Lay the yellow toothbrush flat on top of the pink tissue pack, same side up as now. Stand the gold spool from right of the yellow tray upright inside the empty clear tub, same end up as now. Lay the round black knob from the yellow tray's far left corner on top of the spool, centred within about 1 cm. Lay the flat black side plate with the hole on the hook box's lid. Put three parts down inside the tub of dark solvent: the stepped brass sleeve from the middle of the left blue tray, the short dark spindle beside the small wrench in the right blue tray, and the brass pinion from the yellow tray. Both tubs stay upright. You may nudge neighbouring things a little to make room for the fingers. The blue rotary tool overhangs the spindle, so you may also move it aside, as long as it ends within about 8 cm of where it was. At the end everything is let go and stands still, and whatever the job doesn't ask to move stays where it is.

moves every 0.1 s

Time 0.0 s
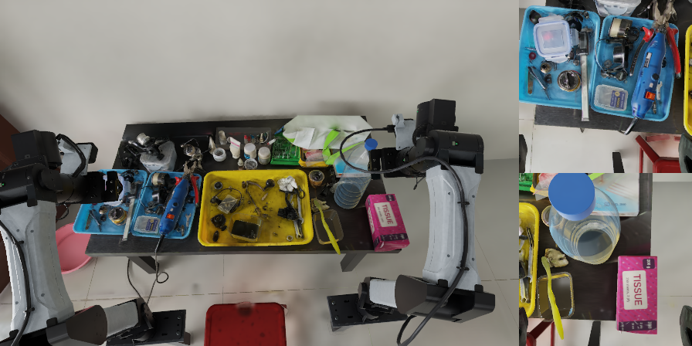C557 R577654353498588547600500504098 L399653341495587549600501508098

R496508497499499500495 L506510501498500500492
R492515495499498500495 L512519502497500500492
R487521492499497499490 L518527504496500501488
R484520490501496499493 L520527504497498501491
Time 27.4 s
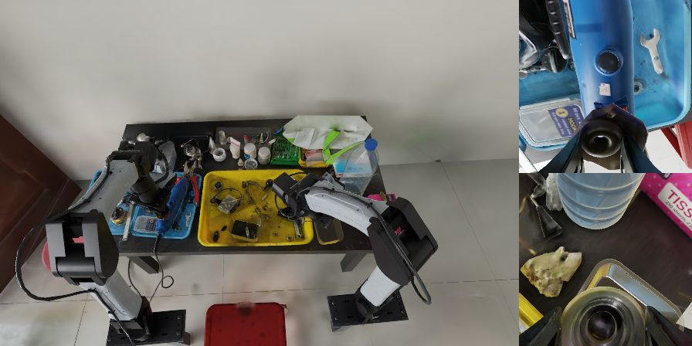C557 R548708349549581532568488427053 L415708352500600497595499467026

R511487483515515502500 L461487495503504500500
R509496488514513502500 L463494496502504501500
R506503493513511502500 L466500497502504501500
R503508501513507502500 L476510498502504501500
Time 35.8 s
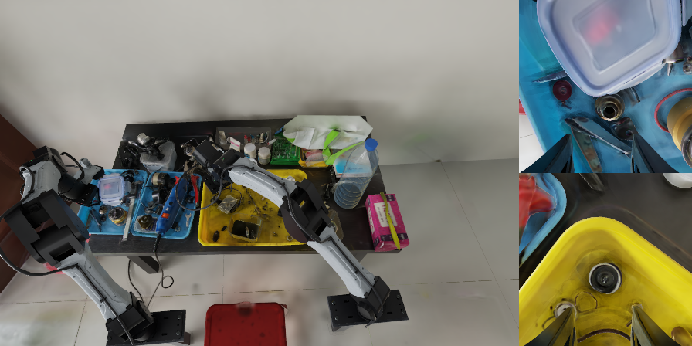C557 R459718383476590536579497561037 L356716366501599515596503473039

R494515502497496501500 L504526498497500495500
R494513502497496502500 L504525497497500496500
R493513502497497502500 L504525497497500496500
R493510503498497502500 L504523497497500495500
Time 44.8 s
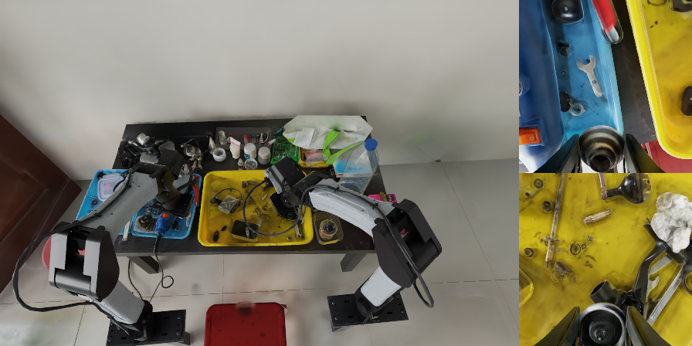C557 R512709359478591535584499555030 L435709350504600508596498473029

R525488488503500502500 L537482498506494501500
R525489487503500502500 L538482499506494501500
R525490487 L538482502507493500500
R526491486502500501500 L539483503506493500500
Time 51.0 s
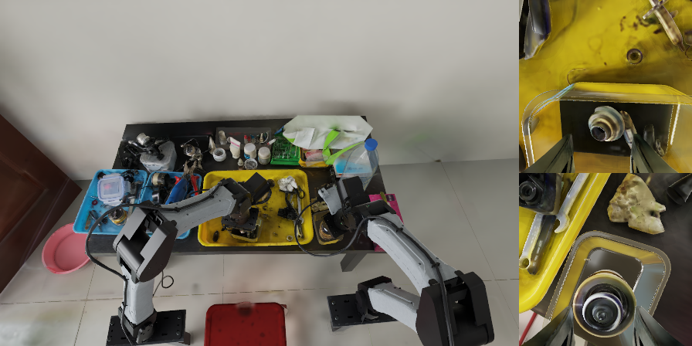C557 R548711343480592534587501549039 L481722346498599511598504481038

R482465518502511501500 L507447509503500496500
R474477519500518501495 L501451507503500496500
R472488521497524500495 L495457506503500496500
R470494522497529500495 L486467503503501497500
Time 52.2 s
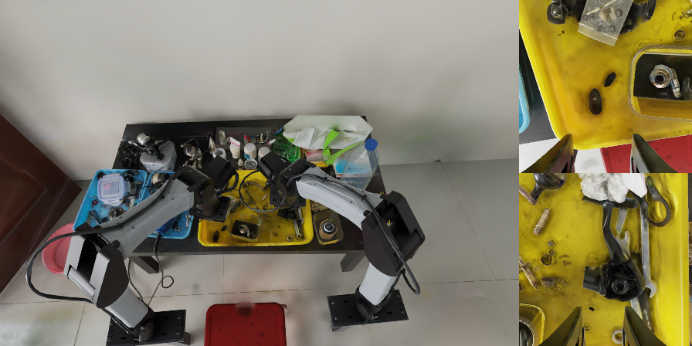C557 R515706359502596528599501488027 L461701344502599515599501483038

R466496525501530500500 L466494494
R466499525501530500495 L466494494498502501500
R466501525501529500495 L466495494498503501500
R469510524501527499495 L467496494499503500500
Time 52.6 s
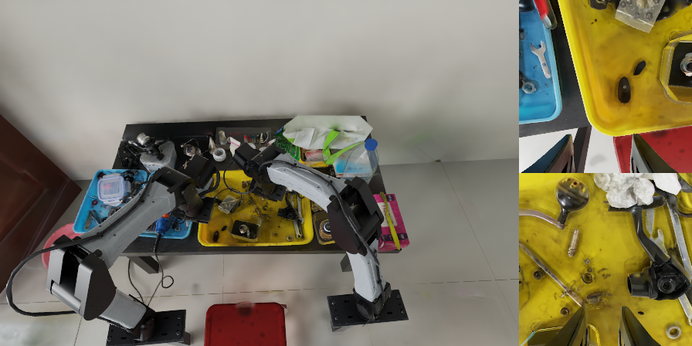C557 R505707364509597523594500466022 L452699343502599515599501483038

R472516524501526499500 L467496493499503500500
R481523520502521499500 L469495493498503500500
R489524517503516499500 L474496494498503500500
R495521513502511499500 L478498495498503500500
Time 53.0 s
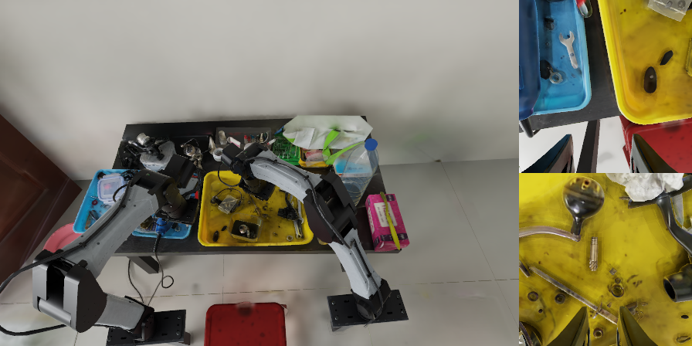C557 R498715369514597517584497446020 L441698341502599515599501483038

R496512512503507499500 L486499495
R498510511503505499500 L488499495
R499510511504503499500 L488499496
R500511510503503499500 L487499496
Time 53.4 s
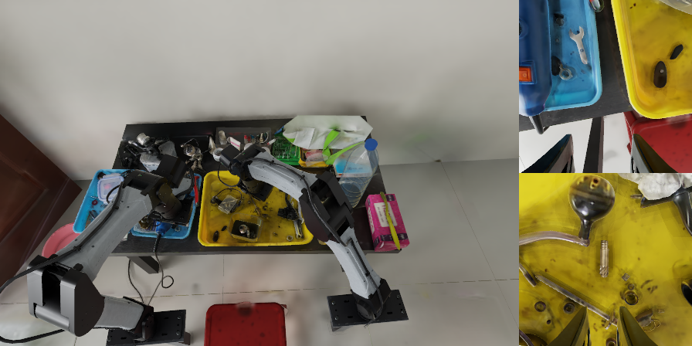C557 R496718371513597519583500444020 L438697340502599515598501482038

R503513507502502497500 L489499496
R505516505501502496500 L490500495
R507518504500502496500 L490500495
R508519503500502495500 L490500496
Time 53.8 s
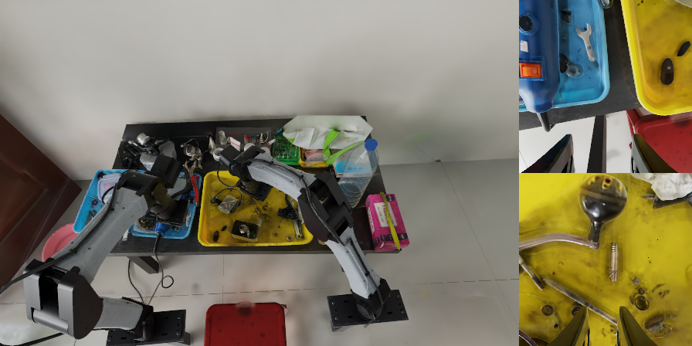C557 R495720372512597520583502444020 L435697340502599515598501481038

R509518503500502495500 L491499496
R509515504500502495500 L493500496
R509512503500502495500 L495500496
R508510504500502496500 L496501497
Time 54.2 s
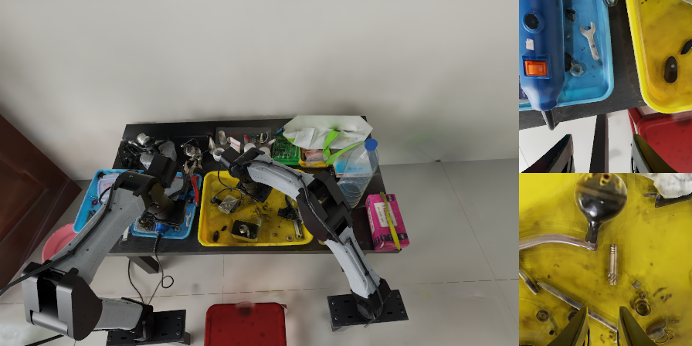C557 R495721372512597520583501444020 L434696340502599515598501481038

R508509504500502496500 L497501497
R508509504500502496500 L497501497
R508509504500502496500 L497501497
R506507503501502496500 L497501498
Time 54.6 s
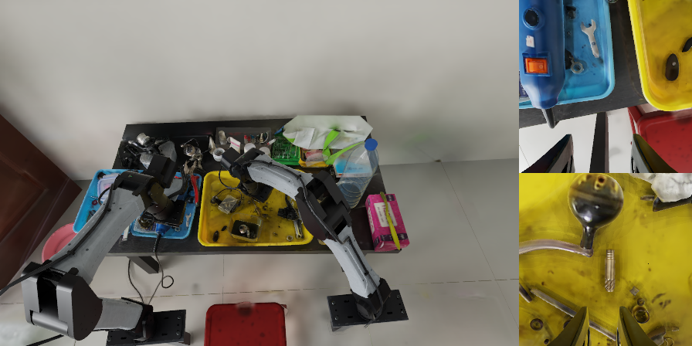C557 R496723372514597519582499443020 L434697339502599514598500481038

R504503502501501497500 L499500499
R502500502 L499500499
hold
hold
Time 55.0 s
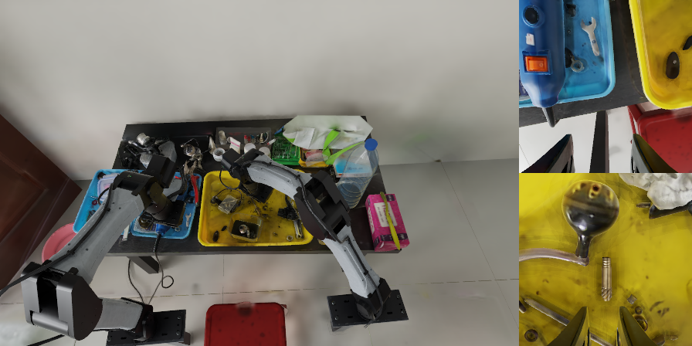C557 R497724373516597520582498442020 L434697339503599513598500481038

hold
R499498501
R498498500
R498498500
R498498501
R498498501
R498498501
R499499500
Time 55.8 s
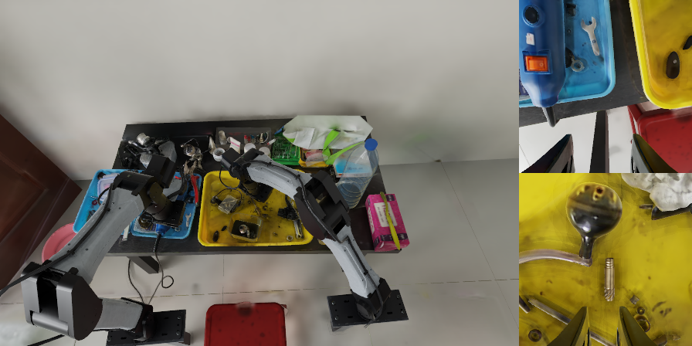C557 R497724374516597520582499442020 L433697339503599513598500481038

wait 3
R503506501
R505511502
R508515502
R510515500
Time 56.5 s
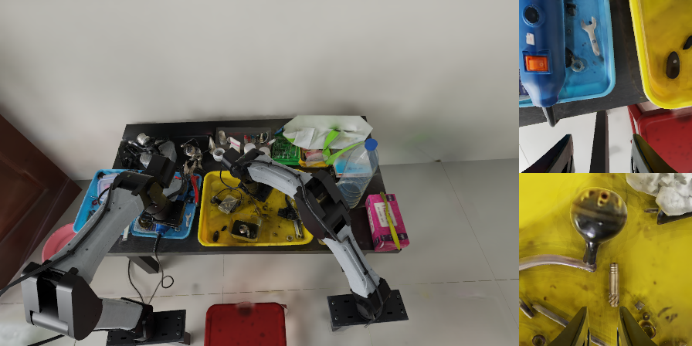C557 R497725375515597521581500442020 L433697339503599513598500481038

R509516498
R507516498
R507517498
R508518498
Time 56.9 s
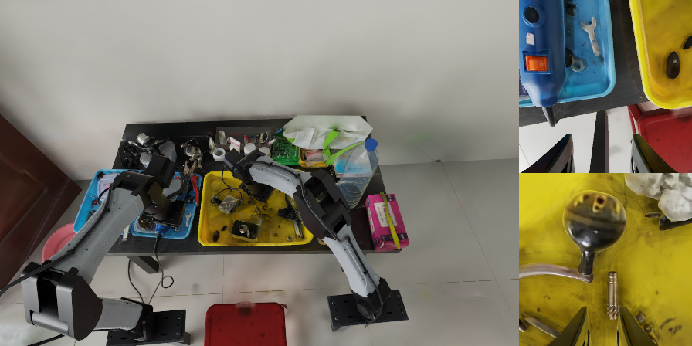C557 R497727375515597521581500441020 L433697339503599513598500481038

R507514498
R507513497
R506513497
R506512497
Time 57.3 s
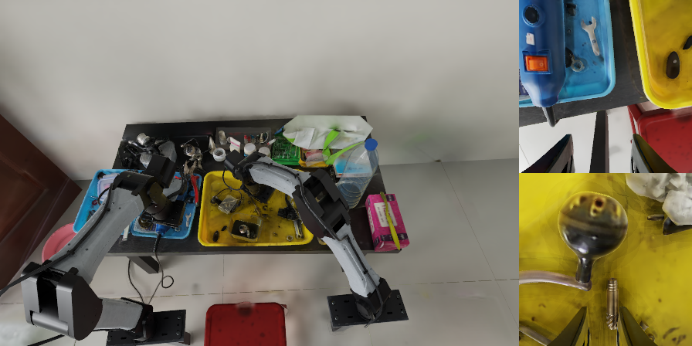C557 R498729376515597521581500441020 L433697339503599513598500481038

R506511497
R506510497
R506509497
R506508497
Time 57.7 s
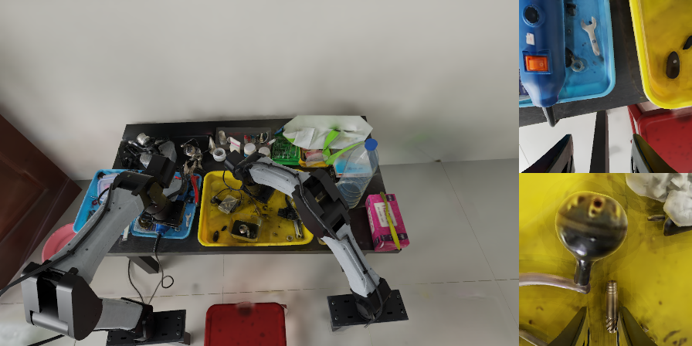C557 R498730376515597521581500441020 L433697339503599513598500481038

R506508497
R504506497
R503504498
R503504498499500500495
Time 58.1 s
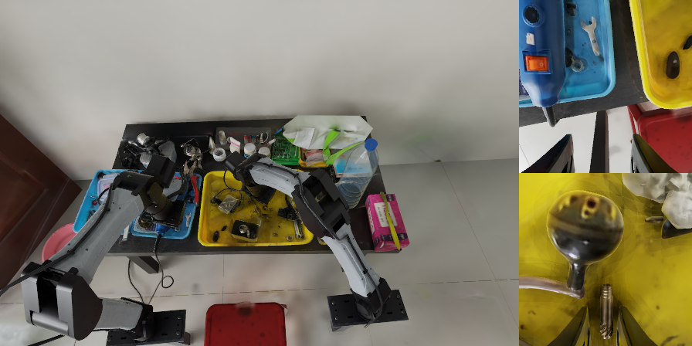C557 R499731375516597521582499442019 L433697339503599513598500481038

R503504498499500500495
R503504497499500500491
R504504496498500499492
R505504495498501499494
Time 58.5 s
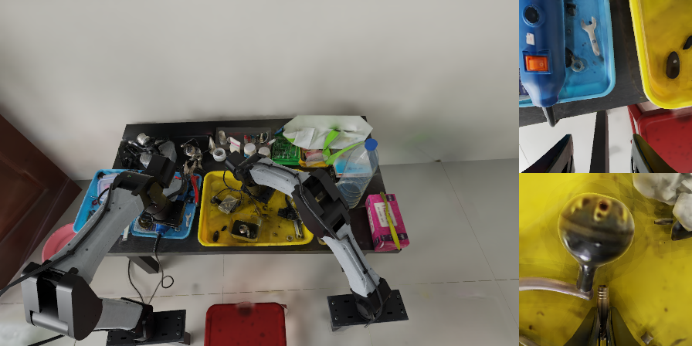C557 R498731376514596522582501442007 L433697339503599513598500481038

R505503495498501499495
R505504495498501499495
R505504495498501499495
R505504495497501499505
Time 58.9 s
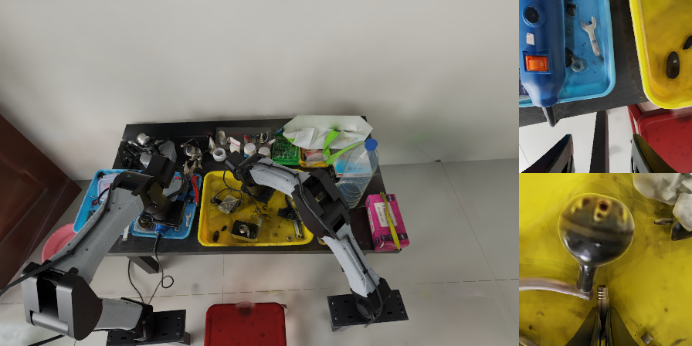C557 R498731376514596522582501442007 L433697339503599513598500481038

R505504494497501499500
R505503495
R505504495
R505503495
R505504495
R505503495
R505503495
R503494497500500501500
R501484499502501502500
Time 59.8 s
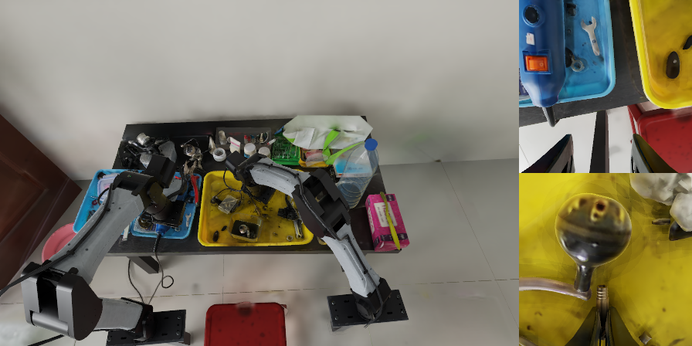C557 R498731376515596522582500442007 L433697339503599513598500481038

R499471496
R495458494
R488440491503500504500
R478424494506499507500
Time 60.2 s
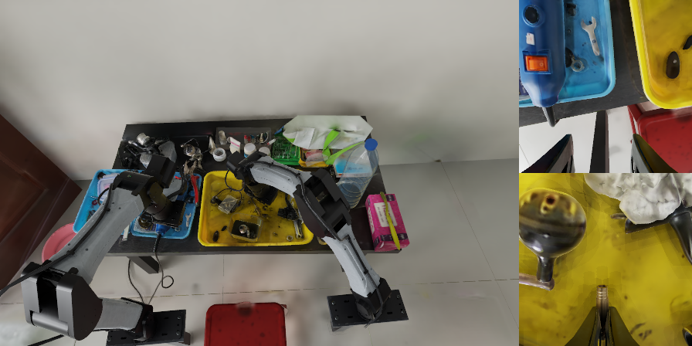C557 R502727372521597515581492442007 L433697339503599513598500481038

R476431500508500509500
R474440492508497510500
R479450481505495508500
R480458470502491507500
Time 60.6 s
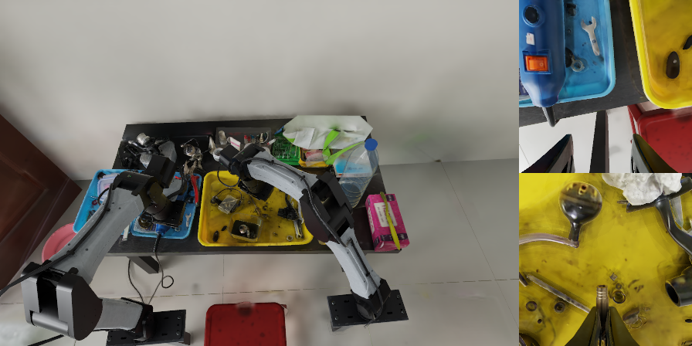C557 R497715369517597519584496445007 L433697339503599513598500481038

R479463463501488507500
R482471459499486506500
R484478458498485505500
R485484458497485505500
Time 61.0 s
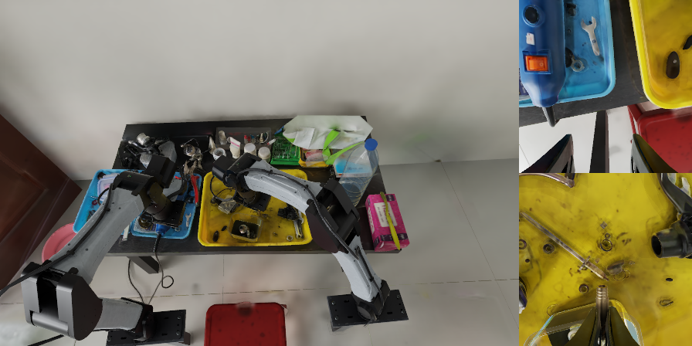C557 R494711356514598517590494457007 L433697339503599513598500481038

R484487459498485506500
R483496466499487506500
R485505473499489506500
R488512483499492505500
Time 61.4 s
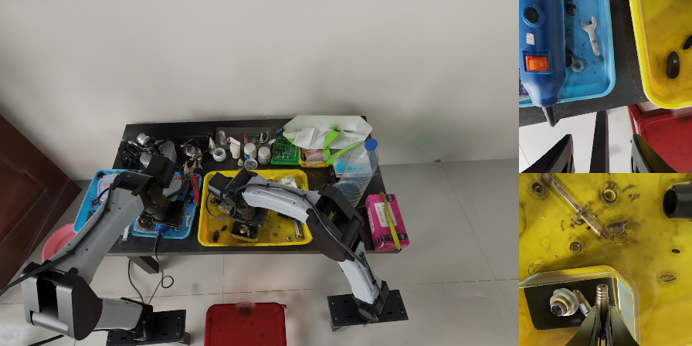C557 R491717346511598515595494469007 L433697339503599513598500481038

R492511490500495505500
R491507495501497505500
R492501495501498504500
R492500496501498504500
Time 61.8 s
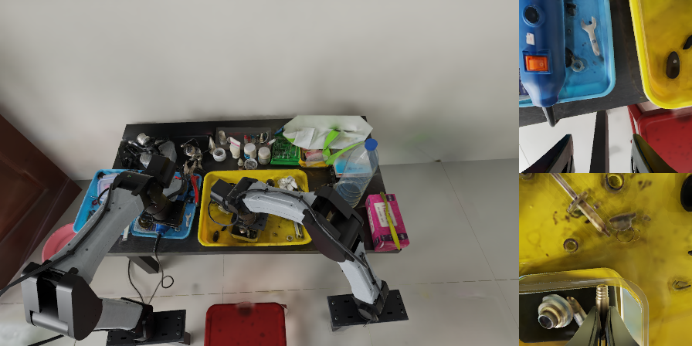C557 R491722346509598515595496470007 L433697339503599513598500481038

R492502496501498503500
R492503495500498503500
R492503496500498503500
R492504496
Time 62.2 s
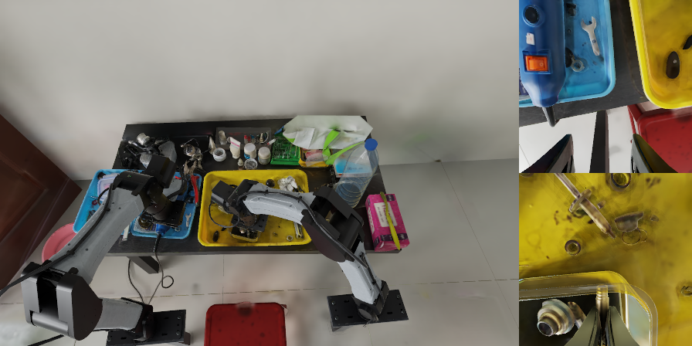C557 R490724346508598516596497471007 L433697339503599513598500481038

R493505496
R493506496
R494507496
R494504495
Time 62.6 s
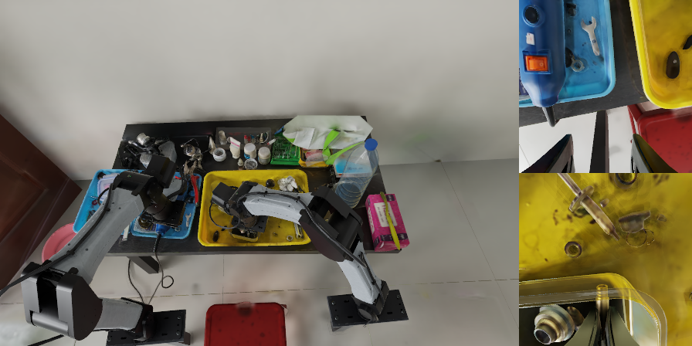C557 R490726346507599515596498471007 L433697339503599513598500481038

R494501496
R494499496
R493498496
R494498496
R493498496
R494498497
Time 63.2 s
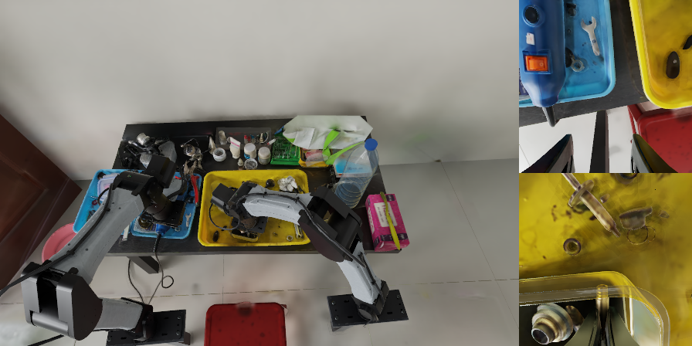C557 R490727345507599515596498472007 L433697339503599513598500481038

R495498498
R497498500
R498498500
R498498501
R498498501
R498498501
R499498501
R499498501
R499498501
R499498501
R499498501
R499498501
R498498501
R499498501
R499499501
R499498501
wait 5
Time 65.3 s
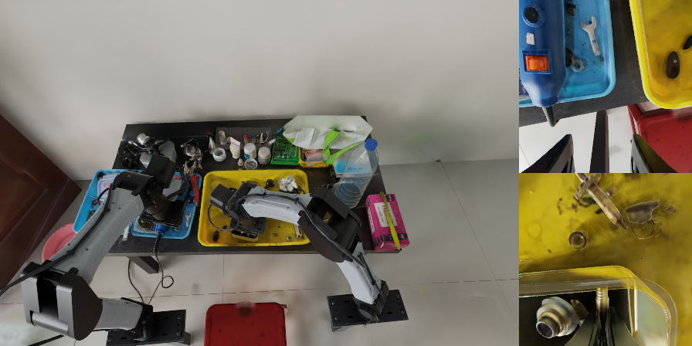C557 R489727345506599515596498472007 L433697339503599513598500481038

R500500500500500500514
R500500500500500500512
R500500500500500500507
hold
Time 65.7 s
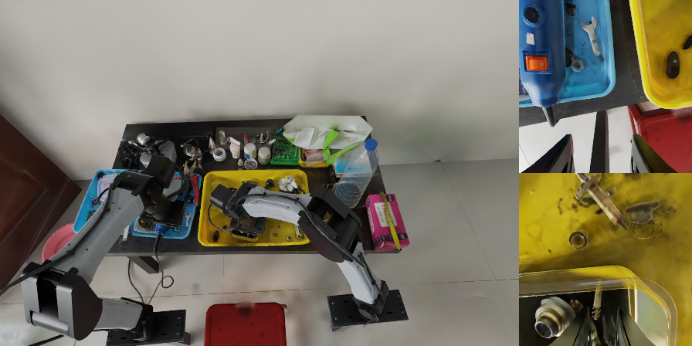C557 R489727345506599515596498472018 L433697339503599513598500481038

hold
hold
R497490502
R494480505
R494465504
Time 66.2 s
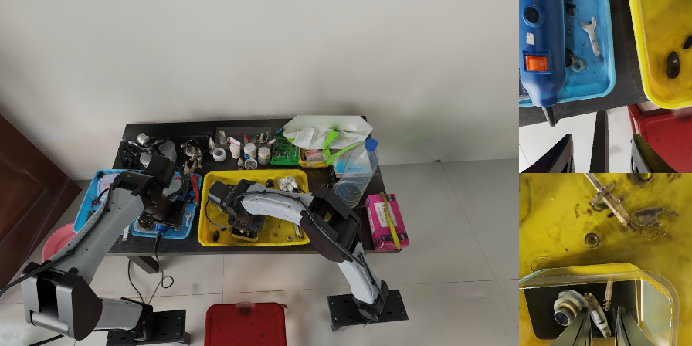C557 R487722346505599516596500472018 L433697339503599513598500481038

R498458502
R505457498
R511457495
R520462490
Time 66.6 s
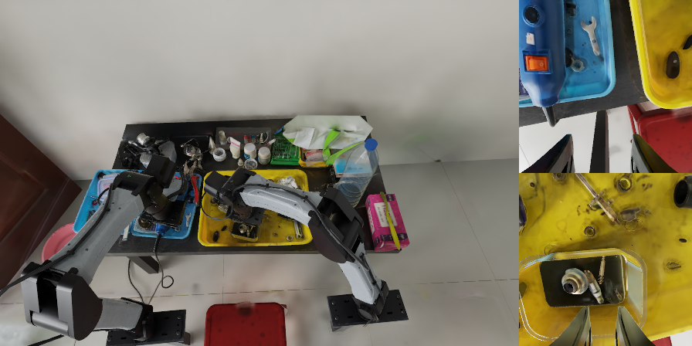C557 R488710345507599514596497472018 L433697339503599513598500481038

R525464489
R525475489
R525489487
R522499489498501496500
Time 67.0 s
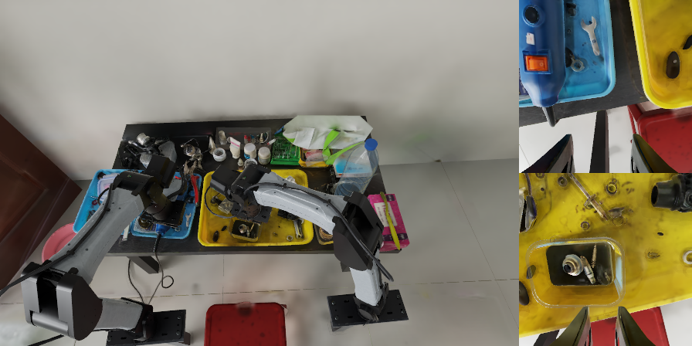C557 R492701342502598518596503473018 L433697339503599513598500481038

R521502490498501496500
R519499491498501497500
R519497492
R518496492
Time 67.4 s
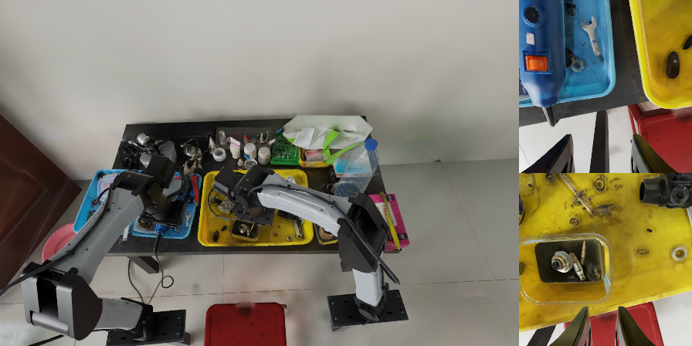C557 R495700341503598517596502473018 L433697339503599513598500481038

R518498493499501497500
R516500494498501497500
R514502495498501497500
R513503496498501497500
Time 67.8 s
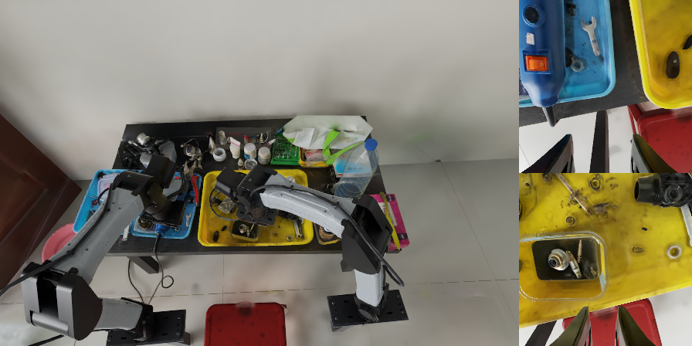C557 R496699340503598517596502473018 L433697339503599513598500481038

R513503496498501497500
R513502496499501497500
R510501498
R506499499
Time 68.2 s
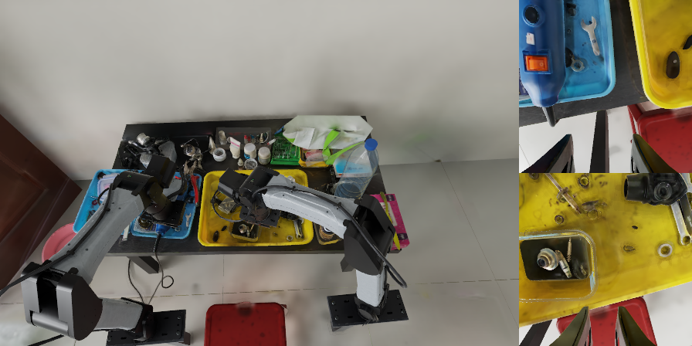C557 R498700339505599516596500473018 L433697339503599513598500481038

R504500500
R502501501
hold
hold
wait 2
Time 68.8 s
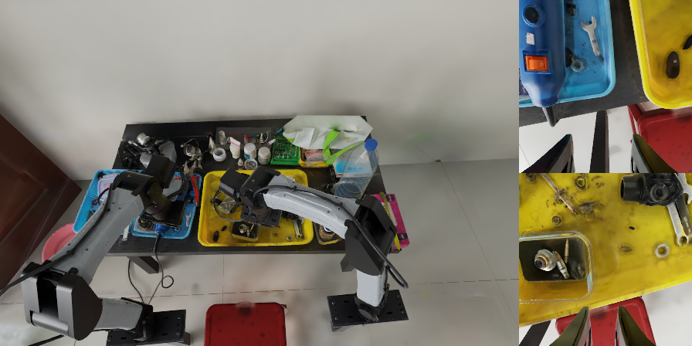C557 R499700339505599516596499472018 L433697339503599513598500481038

hold
hold
hold
hold
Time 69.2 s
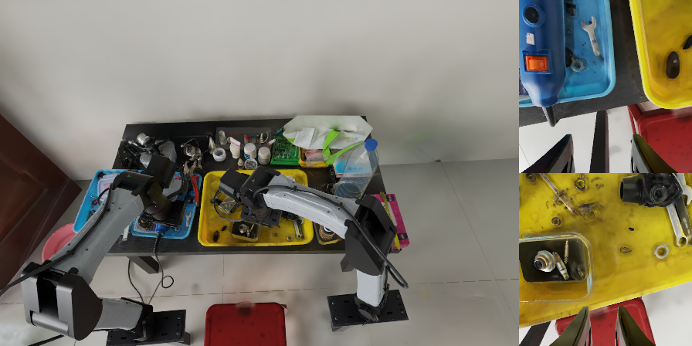C557 R499700339506599516596499472018 L433697339503599513598500481038

hold
hold
hold
hold
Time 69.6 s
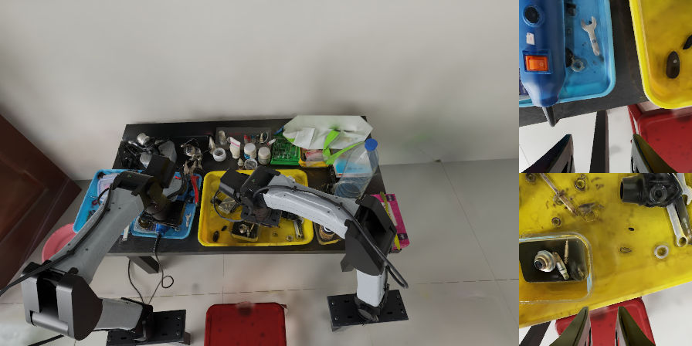C557 R499700339506599516596499472018 L433697339503599513598500481038

hold
hold
hold
hold
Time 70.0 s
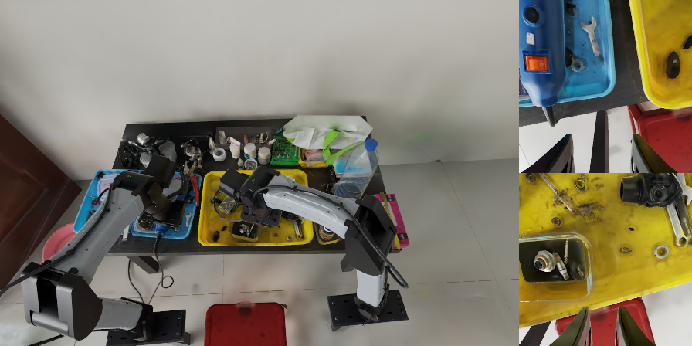C557 R499700339506599516596499472018 L433697339503599513598500481038

done
